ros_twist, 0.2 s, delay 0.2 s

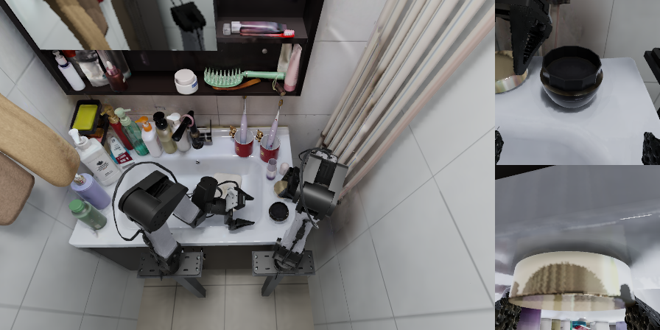R 275 -213 27, 14 56 -82, -96 27 1, 71. L 170 -82 57, -1 -95 -30, -100 0 2, 93. Camera -191 -49 917, 54 -3 -84, -2 -100 2

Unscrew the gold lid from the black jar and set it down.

right_twist: {linear: {x: -0.002, y: 0.000, z: 0.000}, angular: {x: 0.00, y: 0.00, z: 0.00}}
right_gripper: {position: 0.030}
left_twist: {linear: {x: 0.000, y: 0.000, z: 0.000}, angular: {x: 0.00, y: 0.00, z: 0.00}}
left_gripper: {position: 0.093}
